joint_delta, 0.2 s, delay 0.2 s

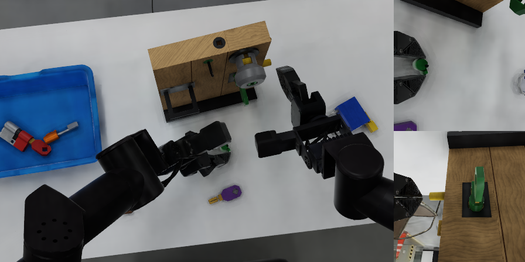R joints -33 -39 73 -83 24 33 -5, 573 -195 146, 86 14 -49, 48 6 87, 0. L joints -53 11 -107 -45 51 6 -17, 437 -45 18, 17 -56 -81, -96 -28 -1, 26. Camera 233 38 1178, 22 -2 -98, -11 -99 0

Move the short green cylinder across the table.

R517495481487475503481513 L483532499434505525520474
